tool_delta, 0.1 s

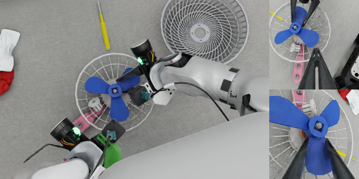R -26 712 157, -78 62 -9, -47 -47 75, 27. L -42 651 52, 39 73 56, 73 13 -67, 0. Camera 797, 0 98 20, 100 0 0

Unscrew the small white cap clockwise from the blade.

R506503495498495495473 L500500500500500500500
